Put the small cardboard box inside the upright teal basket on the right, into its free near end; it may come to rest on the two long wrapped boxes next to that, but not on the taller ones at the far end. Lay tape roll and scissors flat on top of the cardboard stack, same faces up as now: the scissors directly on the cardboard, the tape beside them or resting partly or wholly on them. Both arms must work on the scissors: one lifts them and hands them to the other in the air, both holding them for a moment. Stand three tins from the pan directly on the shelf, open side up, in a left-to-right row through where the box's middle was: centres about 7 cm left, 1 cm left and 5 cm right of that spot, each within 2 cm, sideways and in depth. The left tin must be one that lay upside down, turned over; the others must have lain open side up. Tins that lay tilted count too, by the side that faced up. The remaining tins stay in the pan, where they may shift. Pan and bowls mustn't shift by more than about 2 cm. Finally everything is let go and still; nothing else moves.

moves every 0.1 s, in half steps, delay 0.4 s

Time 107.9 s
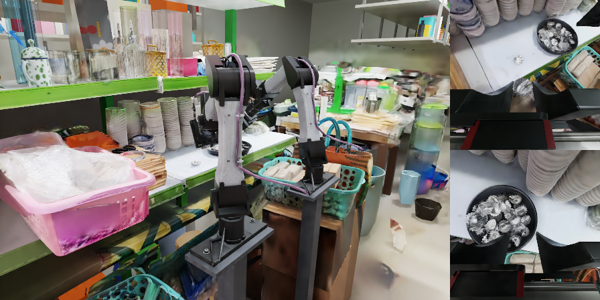C517 R517584606435565540545490589062 L479579522477542588595490530043

R496524489492498501500 L448498558509500508500
R496524489492498501500 L442498566513498506500
R496524489492498501500 L432512571512498505500
R496524489492498501500 L446512551507498504500
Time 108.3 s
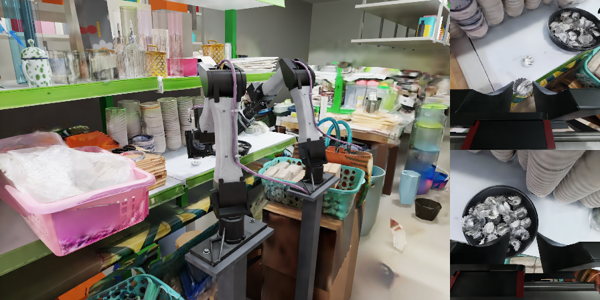C517 R515587607436566539545491589062 L470591527473542587595499531043

R496524489492498501500 L459516542505498504500
R496522489492498501500 L465512538506498502500
R496516489493498502500 L463518537
R496510492 L467514527503496503500
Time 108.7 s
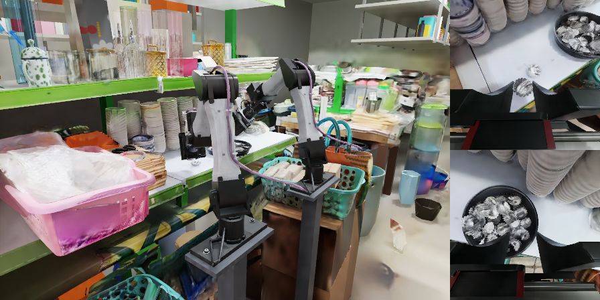C517 R515587607436566539545492589062 L463595535472539588595500530043

R496508492 L475510521502496501500
R498508493 L479504519
R498508493 L480504517502496501500
R498508493 L480508514
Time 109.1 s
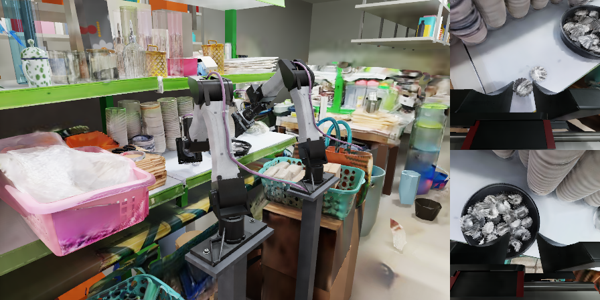C517 R515589607436567538545493589062 L460600538473540588596500529043

R498506493 L480506514502496501500
R498506493 L481502516
R498506493 L485498511502494501500
R500506494 L489498507503492500500
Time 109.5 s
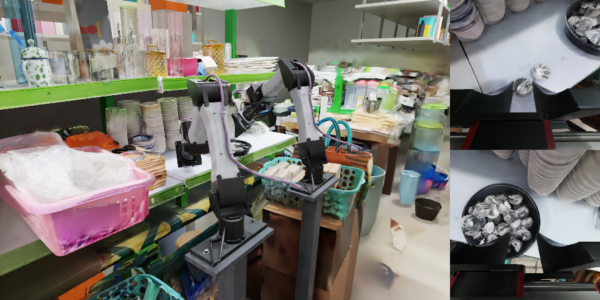C517 R515589607435566538545494589062 L460603538473542587596500529043

R500506494 L488498505503492500500
R500506494 L488500505503492500500
R500506494 L488500505503492500500
R500508494 L488500505503492500500
R500506494 L488500505501492498500
R501506496 L488500505503492500500
R501506496 L488498505503492500500
R501506496 L486500504503492500500
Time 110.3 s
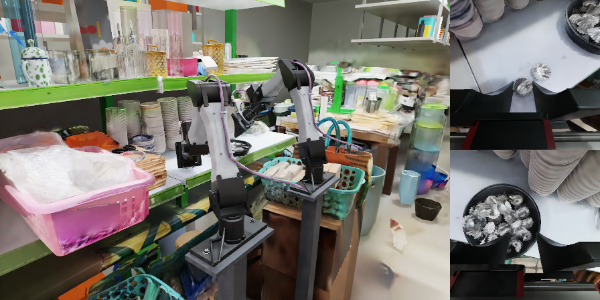C517 R515589607435566537545495589062 L460604538473542587596500529043

R501506496 L486498504503492500500
R501506496 L486500504503492500500
R501506496 L488500505503492500500
R501506496 L488500505501492498500
R501506496 L486500504503492500500
R501506496 L486498504503492500500
R501506496 L488500505503492500500
R501504496 L488500505503492500500
L486500504501492498500
L486500504503492500500
L488498505503492500500
L488500505503492500500
L486500504503492500500
L486500504503492500500
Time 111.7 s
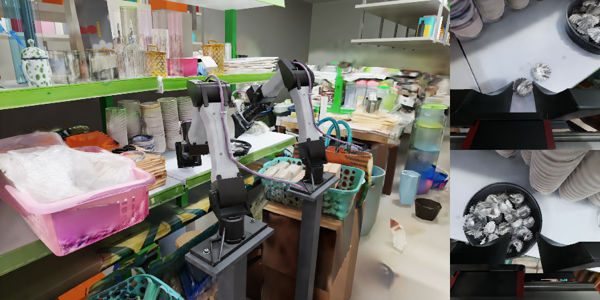C517 R515590606435567536545495589062 L460604538473542587596500529043

L486500504503492500500
L488500505501492498500
L488500505501492498500
L488500505503494500500
L488498505503494500500
R500500500500500500494 L490500505501494498514
R500500500500500500494 L492500506501494498514
L490500505501494498509
L490500505501494498500
L490500505
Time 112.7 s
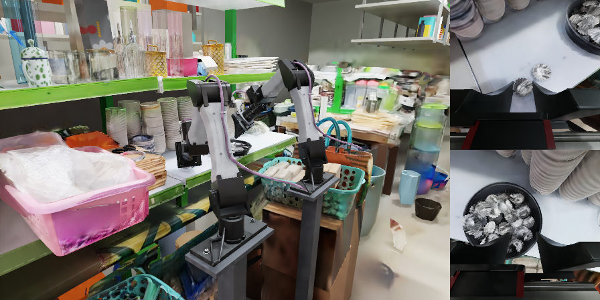C517 R515590606435567536545495589061 L460604538473542587596500529045

L490500505
R499512502498500499500 L489484509504494501500
R496524502495500496500 L487468515509494502500
R497540500491500495500 L491442511512496505500
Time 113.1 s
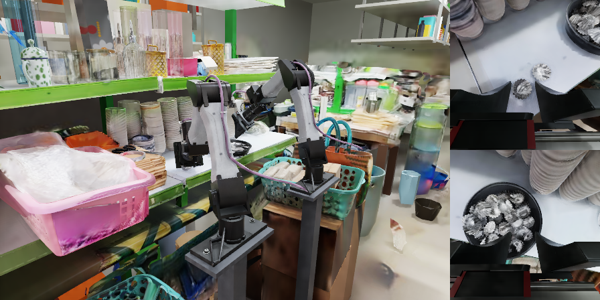C517 R515590606435567536545495589057 L459604538473542587596500530056

R498546499491500495500 L495416509516498506500
R500538500491500495500 L510402485515498504500
R499532502493500496500 L525396464510498503500
R499526502495500496500 L531416451506496502500
R498512506 L537436444503496500500
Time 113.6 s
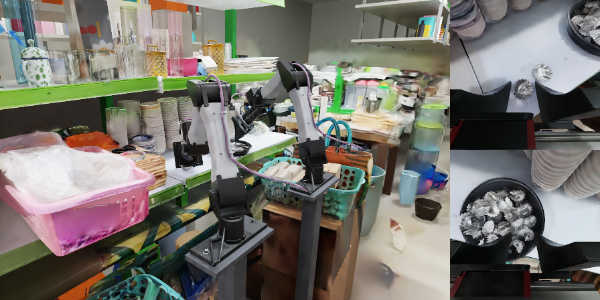C517 R515594605436569534545498589057 L459603538472541586595500531056

R496500507 L539448436498496499500
R495496509 L536450433497496497500
R495496509 L523452457
R495496509 L521456466
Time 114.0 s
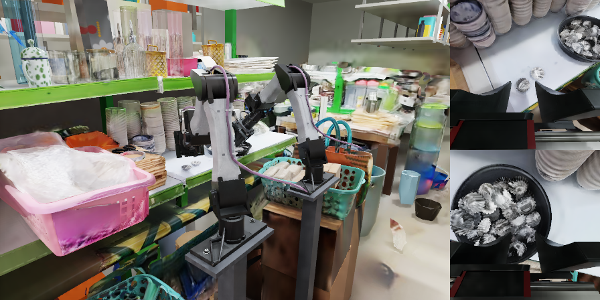C517 R515601604437572530545502589057 L461591533470538588595501532056

R495496509 L523470464500498500500
R495496509 L525474461
R497494510 L520468470
R498490512 L516470475
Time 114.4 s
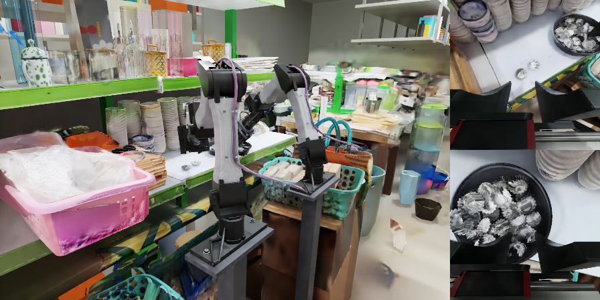C517 R515601604437572530545502589057 L466584525470540586594500533056

R498488512 L515478476501498498500
R498490512 L515482476
R498490512 L515482479
R498490512 L514482480
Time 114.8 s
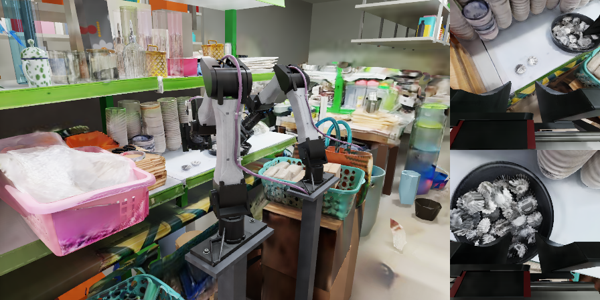C517 R515602604438573529544502590057 L469581520470542586594501533056

R498490512 L509484489502502501500
R498490512 L504484495503504503500
R498490512 L503484497
R501492508 L503484497
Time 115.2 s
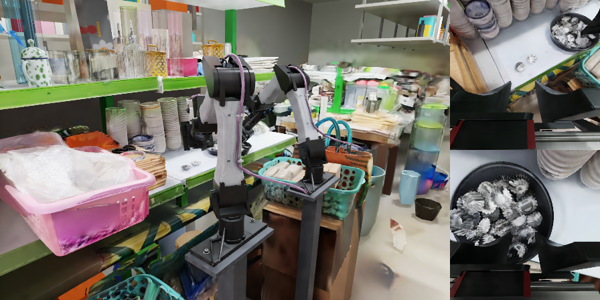C517 R515602604438572529544502590057 L470580517469542585594500534056

R500496506 L504484498
L504484498
L504484498
L504484498
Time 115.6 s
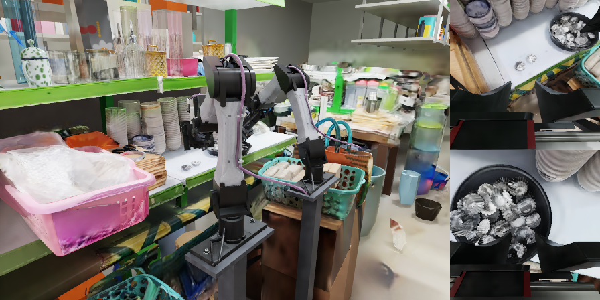C517 R515601605437572530544501590057 L471579517470543585594500534056

L503484497
L503484497
L504484498
L504484498
L503484497
L503484497
L504484498
L504484498
L504484498
L504484498
L504484498
L503484497
L503486497
L503492497
L503498497
hold
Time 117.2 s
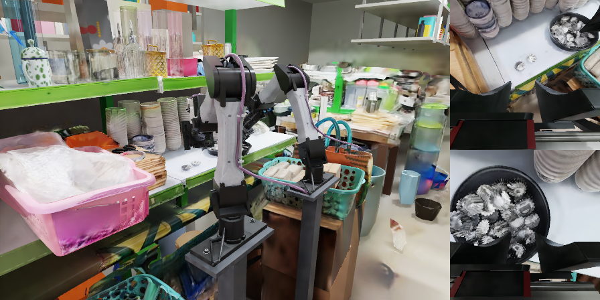C517 R515600605438572531545501589057 L471579517470542585594500534056

hold
hold
hold
hold
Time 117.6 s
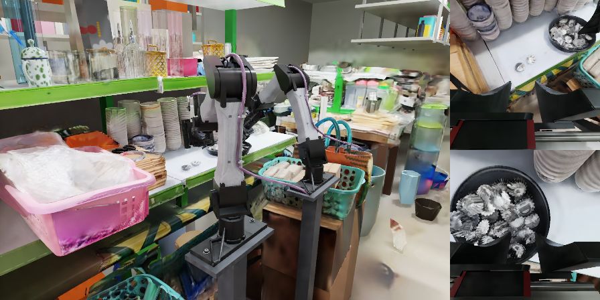C517 R515600605438572531545501589057 L471578517470541586594500533056

hold
R500500500500500500494
R500500500500500500494
R500500500499500502488
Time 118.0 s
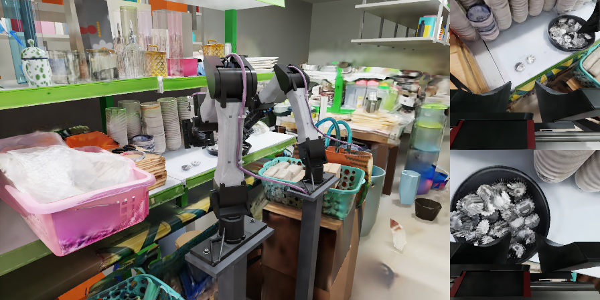C517 R515600605438572531545501589057 L471578516470541586595501532056

R501500498499500502488
R500500500500500500488
R500500500500500500488
R500500500500500500494
R500500500500500500494
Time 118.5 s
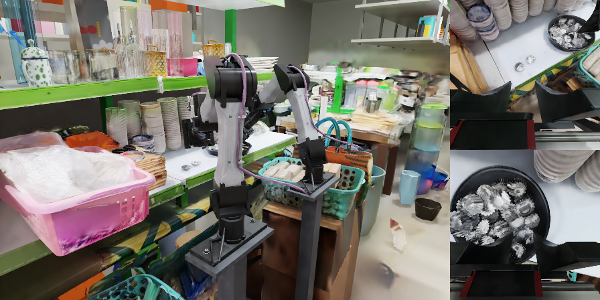C517 R515600605438572531545501589047 L471578516470541586595501532056

R499482502503500503494
R499464504509500505504
R496434505515500507500
R495404503521500510500
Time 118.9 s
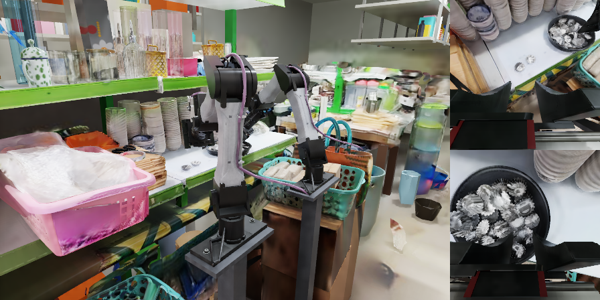C517 R515600605438572531545501589045 L471578516470541586595501532056

R476406479519496511500
R460426451515492510500
R454462430508490506500
R455490420500492503500
R457492424500494503500
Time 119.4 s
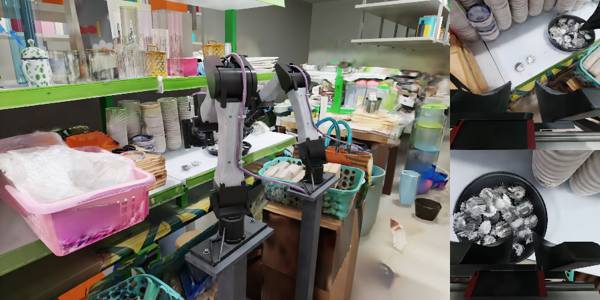C517 R514595606436570533545498590045 L471578516470541586595501532056

R456486426502494504500
R472480450
R472482450502498504500
R468484444502496504500
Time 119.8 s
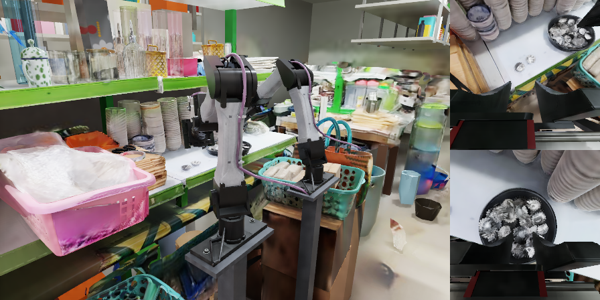C517 R505590596432566531538495592045 L471578516470541586595501532056

R457486430502494504500
R471482447502496504500
R475482450502498504500
R470484446505498504500
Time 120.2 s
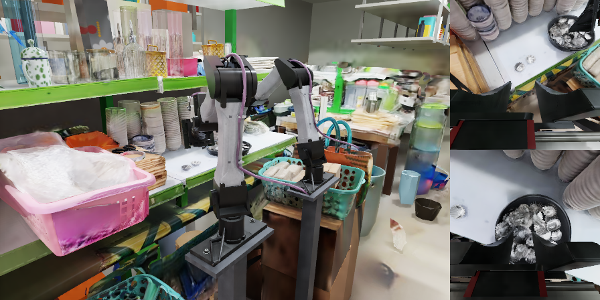C517 R498590588430566528534496594045 L471578516470541586595501532056

R459484431503494505500
R471484447502496504500
R476488451500498503500
R473490448502498504500
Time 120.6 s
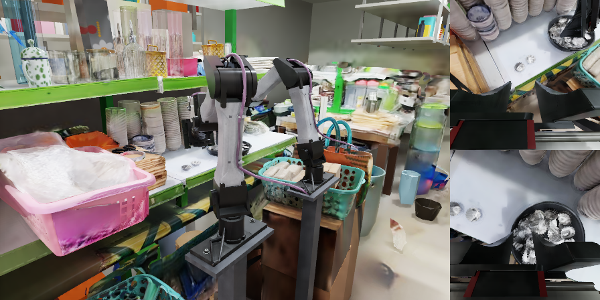C517 R490590579428565524529496596045 L471578516470541586595501532056

R462494434502494504500
R471522439497496497500
R488542456494500492500
R500560472492502488500
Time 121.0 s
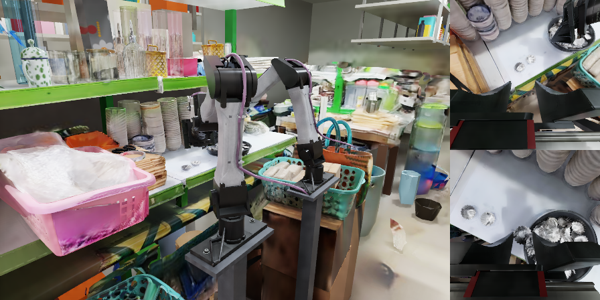C517 R483591570427565521524496597045 L471578516470541586595501532056

R510566479490504487500
R513562485490504487500
R515548489492504491500
R515544492494502492500
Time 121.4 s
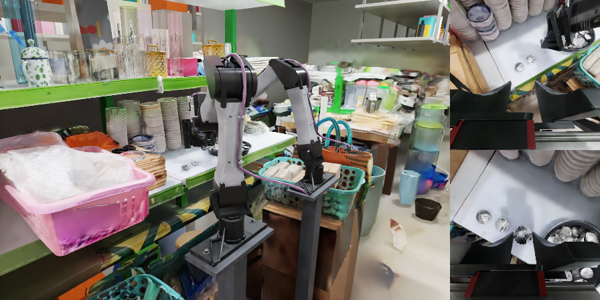C517 R476592561426565517519496598045 L471578516470541586595501532056

R513538490494502492500
R513534490495502493500
R512530492497502495500
R507516495
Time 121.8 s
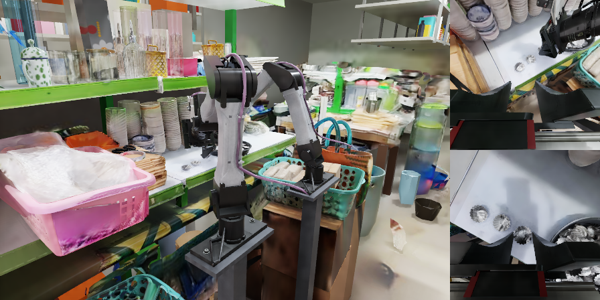C517 R476600559430570514519499598045 L471578516470541586595501532056

R502504501500502500500
hold
hold
hold
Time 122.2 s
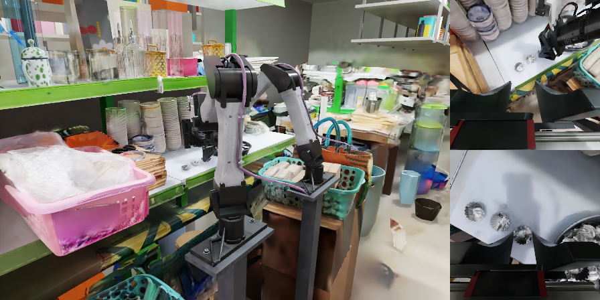C517 R477604559432572513519500598045 L471578516470541586595501532056

hold
hold
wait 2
R504502498
R503502497
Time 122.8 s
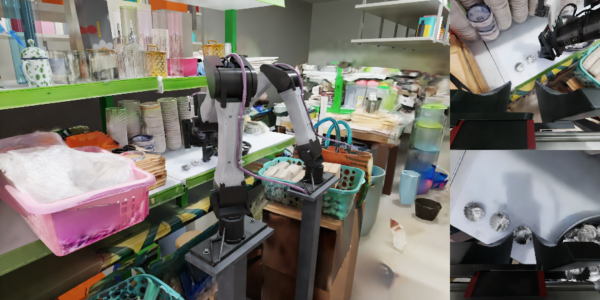C517 R477604559432572513519500598045 L471578516470541586595501532056

R503504497
R503504497
R504504495
R504504495
R504504495
R504504495
R504504495
R504504495
R504504495
R504504495
R504504495
R503502497
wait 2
R501500498500500500518
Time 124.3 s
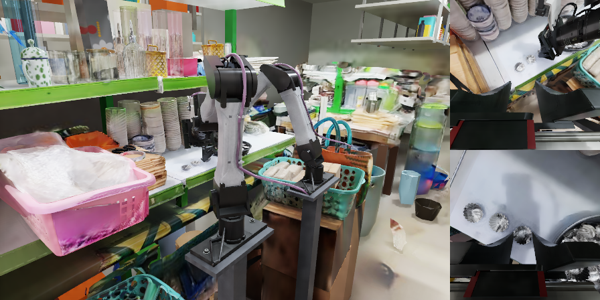C517 R477604559432572514520500598045 L471578516470541586595501532056

R501500498500500500518
R501500498500500500513
hold
hold
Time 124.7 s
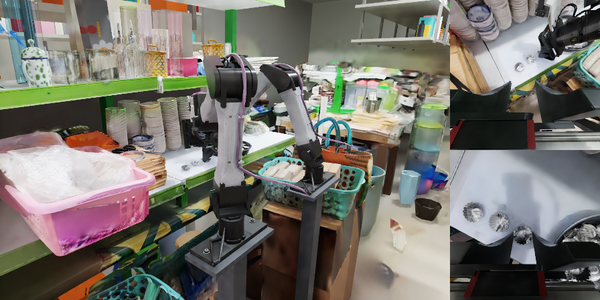C517 R477604559432572514520500598047 L471578516470541586595501532056

hold
R499480502502500504500
R496464502505500507500
R497434503508500512500
R499406504513500516500
R529394496510498513500
R563400485505498507500
R576422475499496502500
